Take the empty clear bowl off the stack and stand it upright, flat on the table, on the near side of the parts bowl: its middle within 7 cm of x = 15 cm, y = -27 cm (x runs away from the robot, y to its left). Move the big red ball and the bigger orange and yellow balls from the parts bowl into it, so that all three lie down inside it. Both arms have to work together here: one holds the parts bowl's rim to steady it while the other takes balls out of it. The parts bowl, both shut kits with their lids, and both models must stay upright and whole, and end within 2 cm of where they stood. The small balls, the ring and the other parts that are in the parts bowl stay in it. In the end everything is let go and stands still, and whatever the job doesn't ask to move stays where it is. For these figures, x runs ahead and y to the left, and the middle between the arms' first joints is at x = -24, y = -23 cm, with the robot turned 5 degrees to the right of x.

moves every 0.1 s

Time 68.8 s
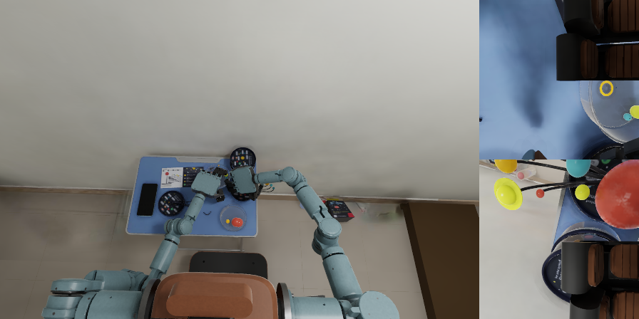C565 R521798362552570549584467458137e584731295 L484807355503598482495518598119e427765250

hold
hold
L500501501
L501502501500499500500
L501501501
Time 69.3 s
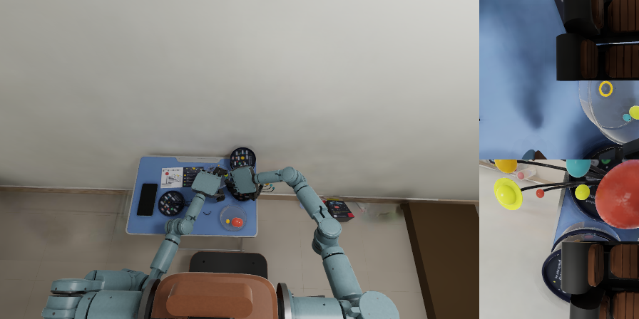C565 R521798362552570549584467458137e584731295 L484807356503598483495518598119e428765251

L501502501
L501502502
L501501502
L502501501
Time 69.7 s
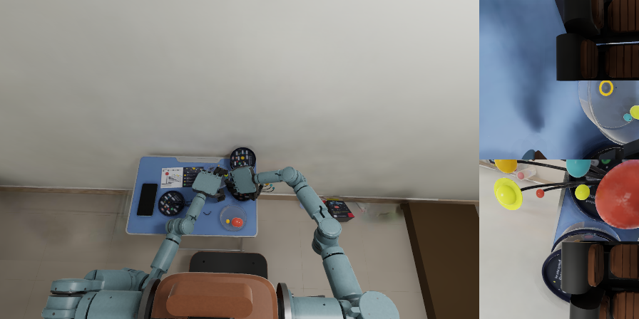C565 R521798362552570549584467458137e584731295 L485808356503598482494518598119e428764252

L502502501
L501502501
L500502501
L500503501
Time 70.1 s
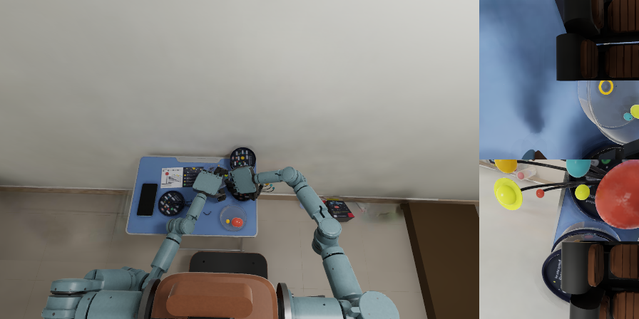C565 R521798362552570549584467458137e584731295 L485808356503598482494518598119e428764252

L500503500
L500502500
L500502500
L500502500
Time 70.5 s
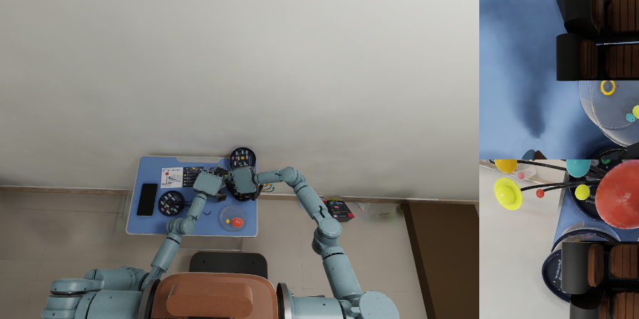C565 R521798362552570549584467458137e584731295 L485809356503598482494518598119e427764253

L500503500
L500503501
L500503500
L500503500
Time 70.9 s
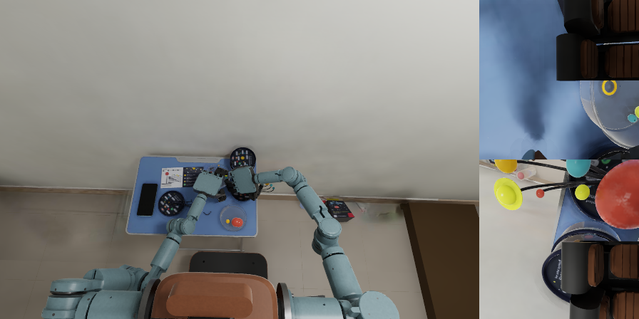C565 R521798362552570549584467458137e584731295 L485810356504598483494517598119e427764253

L500500500
L500500500
hold
hold
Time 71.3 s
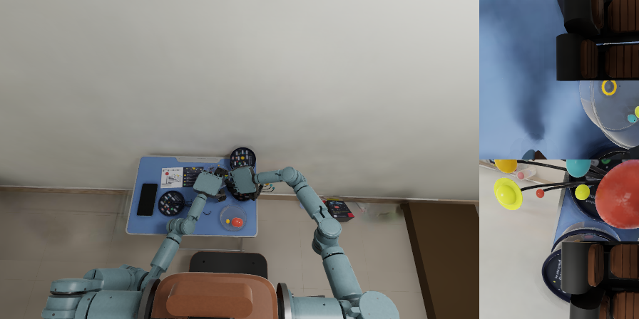C565 R521798362552570549584467458137e584731295 L485810356503598483494517598119e426764253

hold
hold
L497500500
L494500500
L494500500
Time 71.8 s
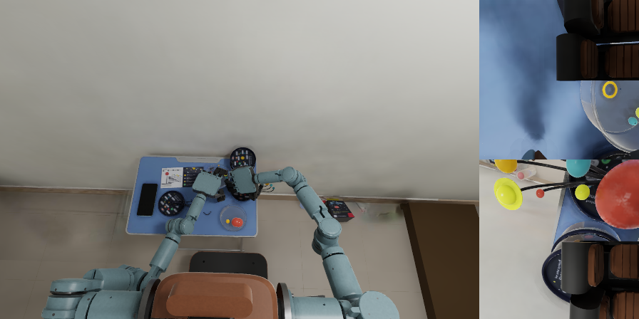C565 R521798362552570549584467458137e584731295 L484810357504598483494517598120e426765253

L495500501
L495500501
L495500500
L495501500
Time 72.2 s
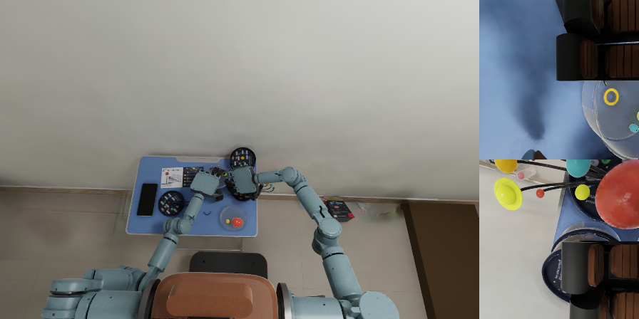C565 R521798362552570549584467458137e584731295 L482810357503598483494517598120e424766253

L496500500
L497500500
L497500500
L497500500
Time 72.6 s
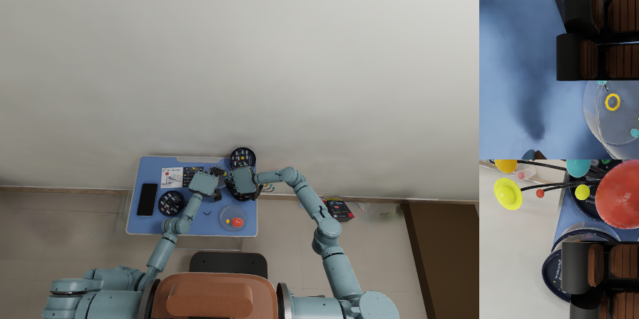C565 R521798362552570549584467458137e584731295 L480810357503598483494517598120e423766253

L498500500
L498500500
L498500500
L498500500
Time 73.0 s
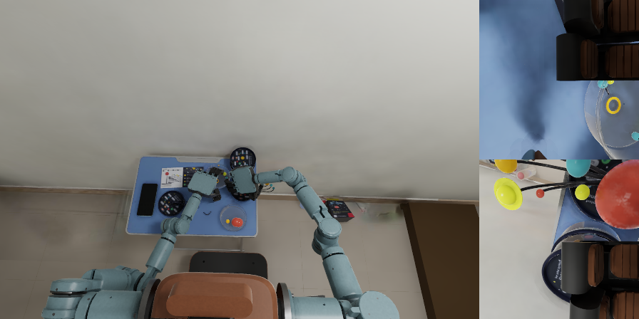C565 R521798362552570549584467458137e584731295 L479810357503598483494517598120e422766253

L498500501
L497500500
L497500500
L498500500
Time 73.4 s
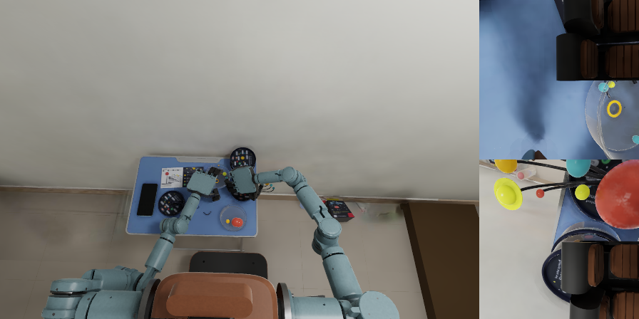C565 R521798362552570549584467458137e584731295 L478810357503598483494517598120e421767252

L498500500
L497500500
L498500500
hold
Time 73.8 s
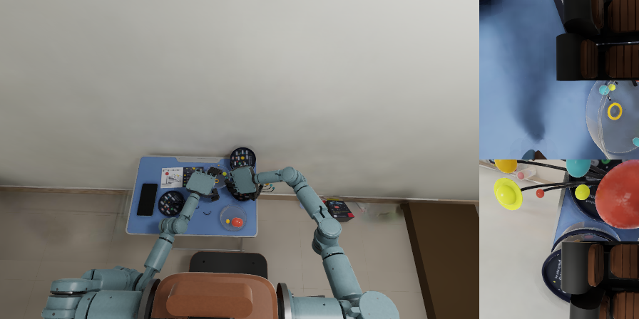C565 R521798362552570549584467458137e584731295 L477810357503598483494517598120e421767252

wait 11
L500499500
L500498500
L500498500
L500497500
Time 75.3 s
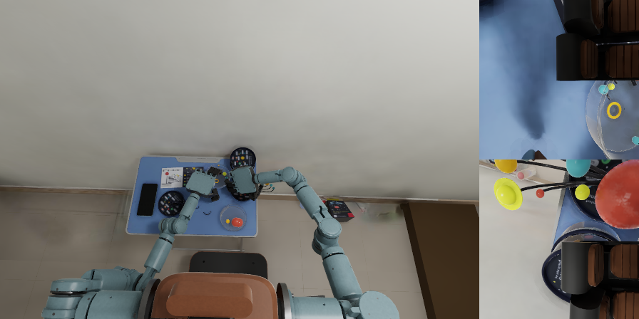C565 R521798362552570549584467458137e584731295 L478810357503598483494517598120e421767252

L500497500
L500498500
L500498500
hold
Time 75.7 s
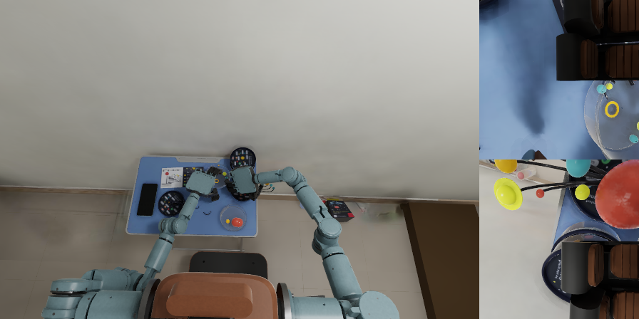C565 R521798362552570549584467458137e584731295 L478809357504598483494518598120e422767252

L501499500
L502499501
L503499501
L503499500
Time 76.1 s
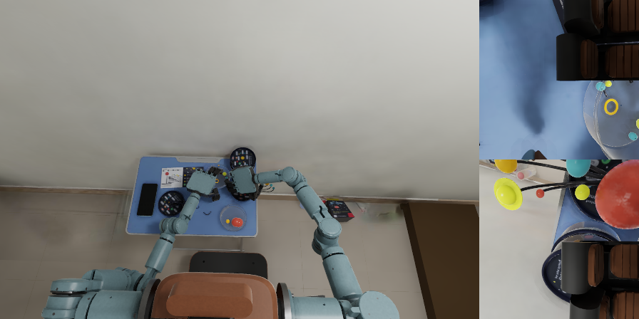C565 R521798362552570549584467458137e584731295 L479808357504598482495518598120e422767252

L502500500
L502500501
L502499501
L502499500
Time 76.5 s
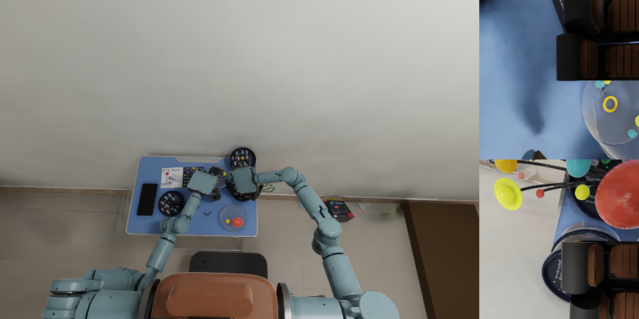C565 R521798362552570549584467458137e584731295 L479808357504598482495518598120e423766252

L503500500
L502500501
L502499501
L503499501
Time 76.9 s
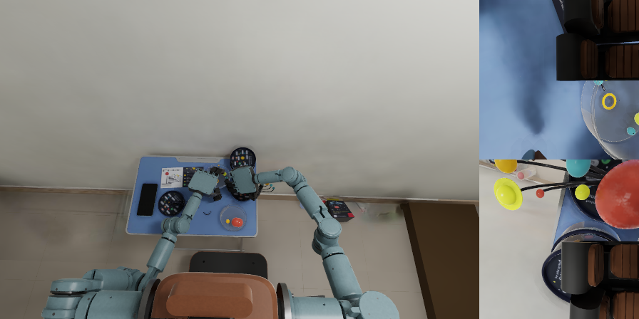C565 R521798362552570549584467458137e584731295 L481808357503598482495518598120e424766252

L502499501
L502500500
L502500500
L502500501
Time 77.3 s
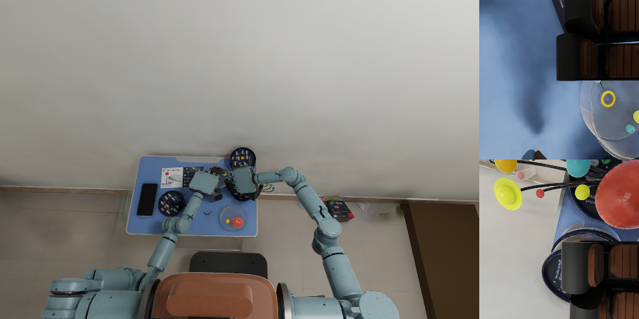C565 R521798362552570549584467458137e584731295 L481809357503598482495518598120e424765253

L502500501
L502500501
L503500500
L503499500
